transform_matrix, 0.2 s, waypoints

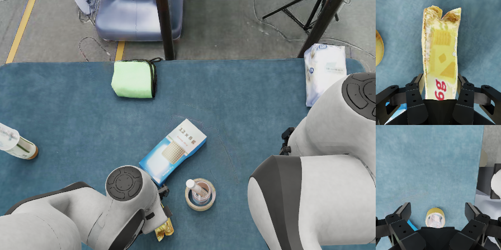R 330 -251 308, -2 -3 -100, -100 -1 2, 85. L 312 83 38, 0 1 -100, -49 87 0, 49. Camera 207 -53 880, 39 2 -92, -2 -100 -3
right matrix: 0.011 -1.000 -0.021 0.330 -0.999 -0.011 -0.031 -0.251 0.031 0.021 -0.999 0.308; gripper: 0.085
left matrix: -0.872 -0.490 0.005 0.312 -0.490 0.872 0.007 0.083 -0.007 0.004 -1.000 0.038; gripper: 0.049

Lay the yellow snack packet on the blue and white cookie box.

left matrix: -0.872 -0.489 0.003 0.311 -0.489 0.872 0.007 0.083 -0.006 0.005 -1.000 0.068
